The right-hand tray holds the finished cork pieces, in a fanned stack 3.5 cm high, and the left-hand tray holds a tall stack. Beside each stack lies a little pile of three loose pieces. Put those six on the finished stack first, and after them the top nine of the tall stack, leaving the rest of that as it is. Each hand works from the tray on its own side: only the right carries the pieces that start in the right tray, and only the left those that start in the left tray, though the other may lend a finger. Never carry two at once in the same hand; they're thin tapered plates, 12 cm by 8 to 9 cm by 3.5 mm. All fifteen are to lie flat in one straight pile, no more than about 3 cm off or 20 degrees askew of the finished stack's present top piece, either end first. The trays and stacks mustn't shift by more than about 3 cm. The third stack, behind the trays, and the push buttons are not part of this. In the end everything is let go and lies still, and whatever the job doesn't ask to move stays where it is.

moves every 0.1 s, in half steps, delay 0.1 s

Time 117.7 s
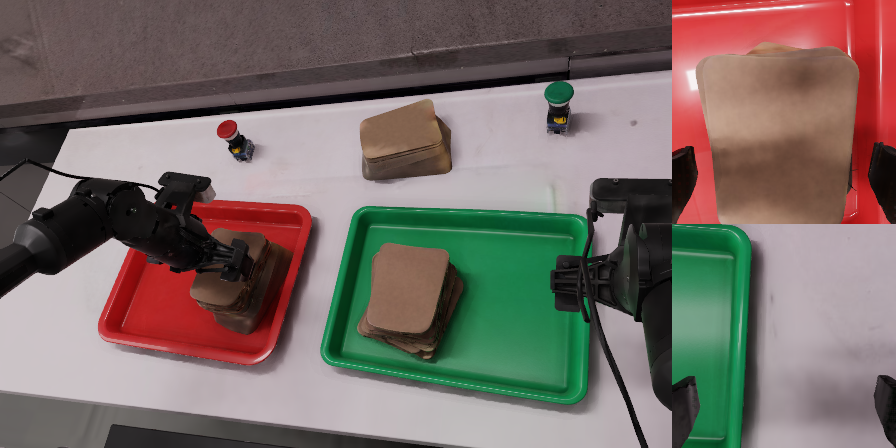C555 R535648311507594535598500481100 L408658340505599516594500467099

L499510496
L499508496
L499506496
L499506496
L499506494
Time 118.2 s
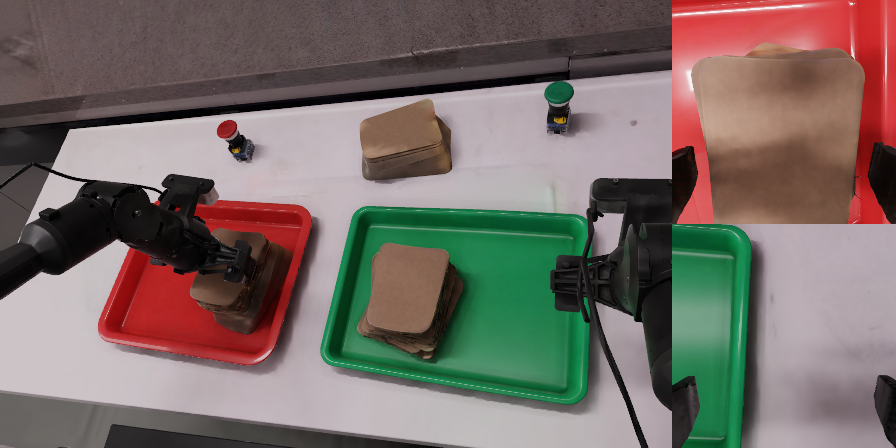C555 R535648311507594535598500481100 L408659341505598516595500467099

L499504494
L499504494
L499504494
L499502496
hold
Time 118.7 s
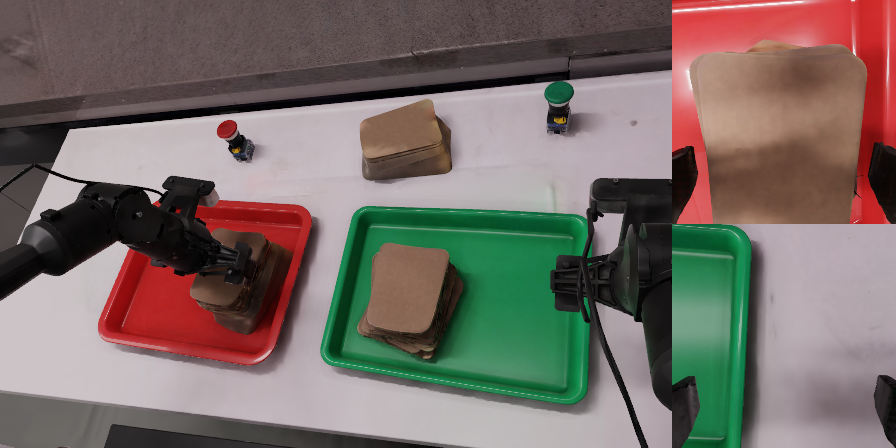C555 R535648311507594535598500481100 L408660340505599516595500467099

hold
hold
L498500500500500500478
L498500500500500500478
L500500500500500500488
L500500500500500500494
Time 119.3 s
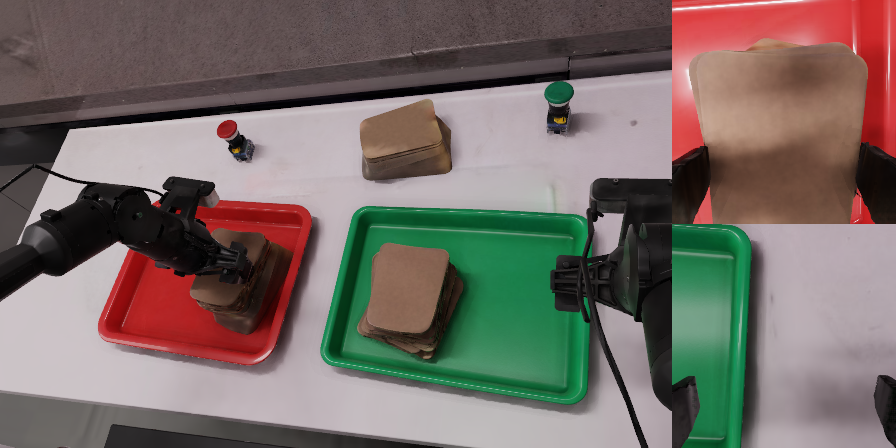C555 R535648311507594535598500481100 L408660340505599516595500467084

L500500500500500500494
L500500500500500500494
L500488500500500500504
L500476500
L500468500
L500460502
L500468502
L500478500
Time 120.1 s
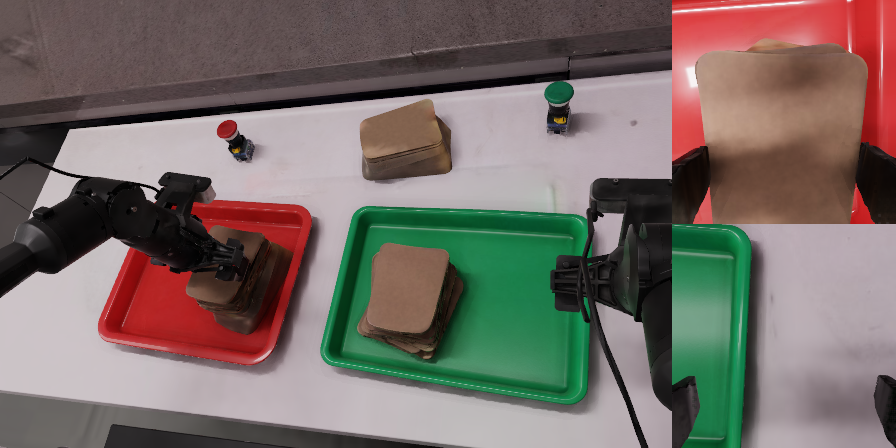C555 R535648311507594535598500481100 L408656340505599515595500467084

L500486500
L500488502
L500488502
L500488502
L500492502
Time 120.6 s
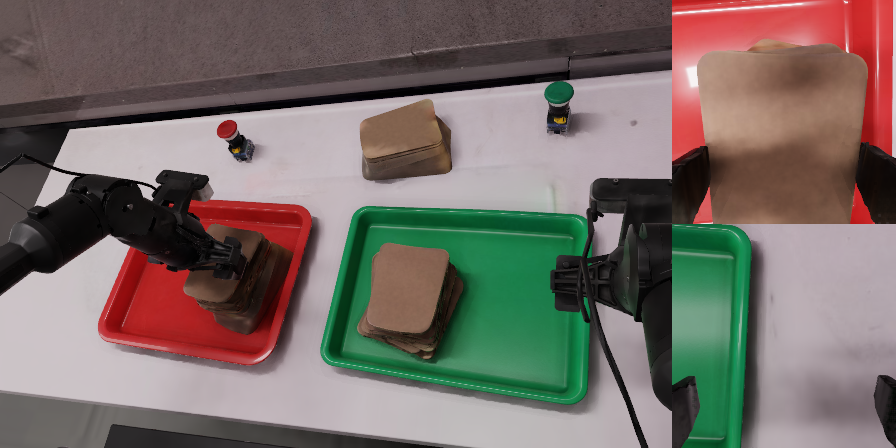C555 R535648311507594535598500481100 L408655340505599515594500467084

L500496502
hold
hold
L522490495
L543482488
L584476478500498500500
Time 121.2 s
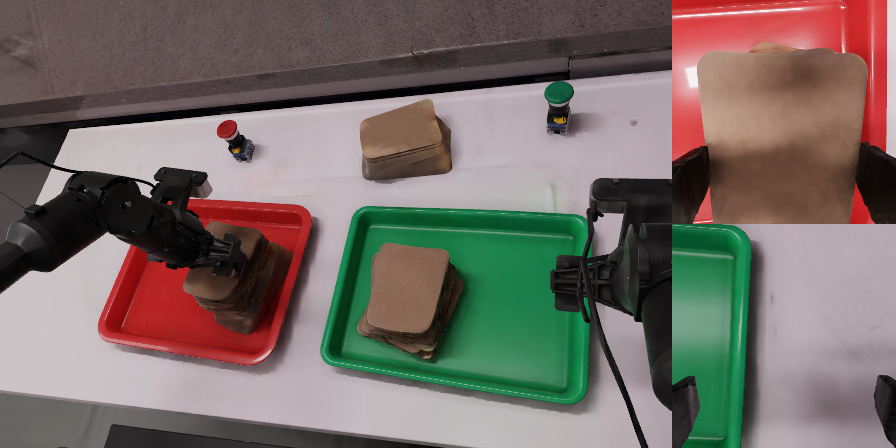C555 R535648311507594535598500481100 L411654340506599516595500468084

L613476468
L638482461
L648490457498496500500
L652500457498494500500
L652502457498494502500
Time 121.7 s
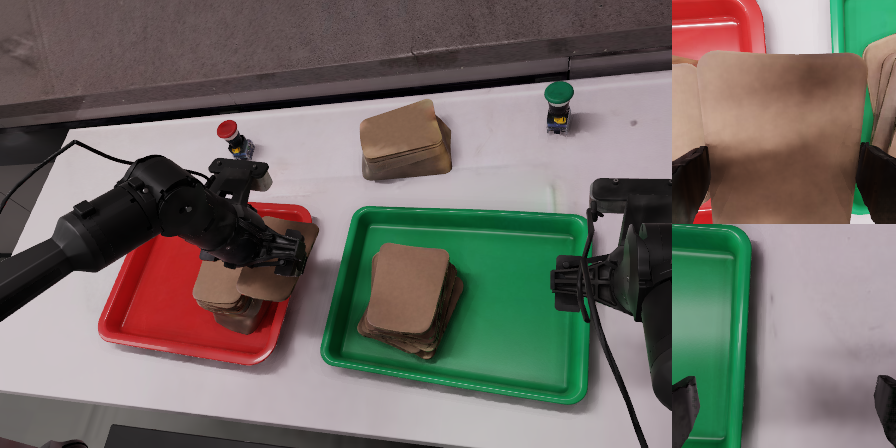C555 R535648311507594535598500481100 L436649333506598516595499469084

L644508458
L636512459
L614520466500496502500
L595526471
L562530481
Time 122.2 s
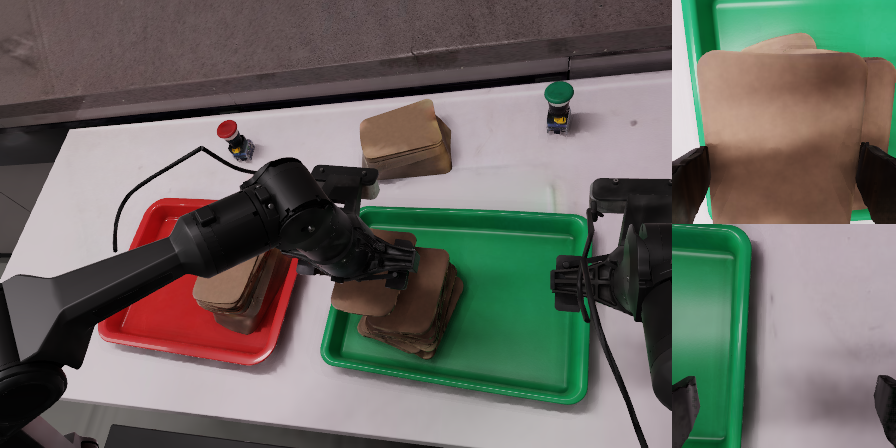C555 R535648311507594535598500481100 L468653325506599516596499472084

L539532489
L518522496
L508512501
L505502503
L502498502
